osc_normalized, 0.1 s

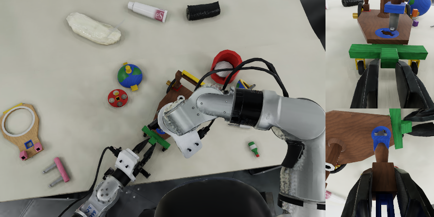R 285 23 134, 30 17 -94, -49 87 0, 22. L 252 64 35, 70 -70 -11, -71 -71 2, 18. Camera 94 49 686, 37 -5 -93, -13 -99 0

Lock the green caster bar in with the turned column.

[-0.002, 0.001, -0.001, 0.003, 0.009, 0.109, 1.00, 0.000, 0.000, 0.000, 0.000, 0.000, 0.000, 1.00]
